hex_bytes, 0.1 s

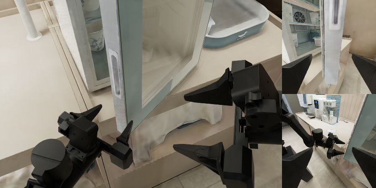R 69 311 202, -89 38 26, 27 -1 96, 86. L -64 491 331, 53 2 85, 85 -2 -53, 86. Camera 615, 0 77 63, 100 0 0

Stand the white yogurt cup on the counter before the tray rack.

7FA7C88028308107EB0007D27FE827800800800000
